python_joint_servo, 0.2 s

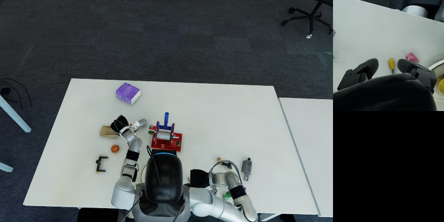R joints 22 -70 -18 -32 -51 -68 -6, 99 -156 58, 1 -1 -100, -23 97 -1, 33, tips -15 64 130, -16 105 127, -50 43 60. L joints -44 8 -2 15 85 56 -26, 398 205 82, 37 -10 -93, 80 54 26, 38, tips 9 58 125, 10 104 132, 45 40 55. Camera -152 3 1053, 56 -1 -83, 2 -100 3
right.servo_j([0.388, -1.229, -0.314, -0.561, -0.891, -1.193, -0.106])
right.gripper.move(0.033)
right.move_thumb(-0.015, 0.064, 0.130)
right.move_index(-0.016, 0.105, 0.127)
right.move_middle(-0.050, 0.043, 0.060)
left.servo_j([-0.765, 0.148, -0.039, 0.265, 1.479, 0.973, -0.461])
left.gripper.move(0.038)
left.move_thumb(0.009, 0.058, 0.125)
left.move_index(0.010, 0.104, 0.132)
left.move_middle(0.045, 0.040, 0.055)

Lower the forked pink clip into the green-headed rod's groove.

right.servo_j([0.339, -1.239, -0.181, -0.645, -0.833, -1.060, 0.000])
right.gripper.move(0.030)
right.move_thumb(-0.015, 0.063, 0.130)
left.gripper.move(0.045)
left.move_thumb(0.009, 0.059, 0.125)
left.move_index(0.010, 0.103, 0.132)
